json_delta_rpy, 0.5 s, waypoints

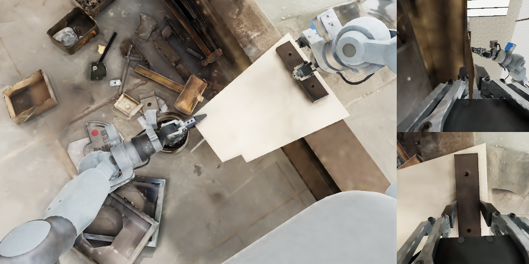R 368 -443 229, 28 -1 -96, -3 -100 1, 45. L 401 -161 209, -6 -100 0, 0 0 100, 12. Camera 118 28 1201, 25 -15 -96, -53 -85 0

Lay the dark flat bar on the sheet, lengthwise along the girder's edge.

{"right": {"position": {"x": -1.0, "y": 1.7, "z": -0.6}, "rotation": {"roll": 0.5, "pitch": 0.4, "yaw": 0.2}, "grip": 0.67}, "left": {"position": {"x": -0.4, "y": 2.4, "z": -0.7}, "rotation": {"roll": 0.2, "pitch": 0.1, "yaw": 0.1}, "grip": 0.43}}
